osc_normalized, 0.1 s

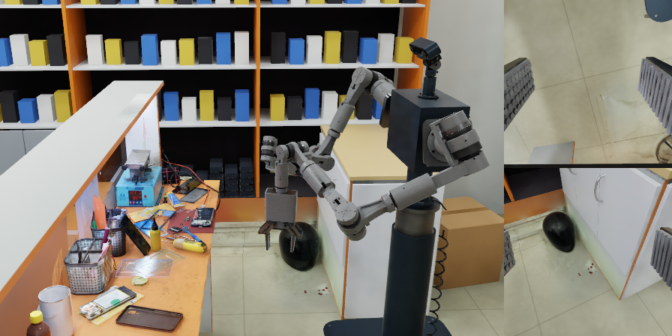R 372 -445 85, -43 -76 -48, -87 50 -1, 81. L 515 182 69, 0 -1 -100, -95 30 0, 70. Base. Camera 764 1772 929, -9 -93 -34, -100 10 0

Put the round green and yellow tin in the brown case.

[0.000, 0.000, 0.000, 0.000, 0.000, 0.000, -1.00, 0.000, 0.000, 0.000, 0.000, 0.000, 0.000, -0.74, 0.031, 0.002, 0.000]
